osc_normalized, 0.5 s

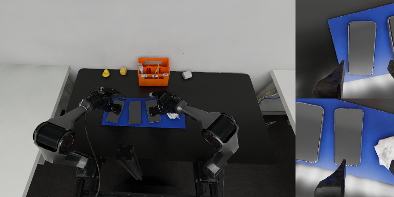R 279 -66 77, 20 5 -98, 22 -98 0, 83. L 289 213 78, 23 -6 -97, -24 -97 0, 84. Camera -112 -9 921, 49 2 -87, 3 -100 0

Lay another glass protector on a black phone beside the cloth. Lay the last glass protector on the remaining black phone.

[-0.047, -0.064, 0.021, 0.005, -0.021, 0.005, -0.69, -0.069, 0.027, 0.044, -0.008, -0.029, 0.014, -0.68]
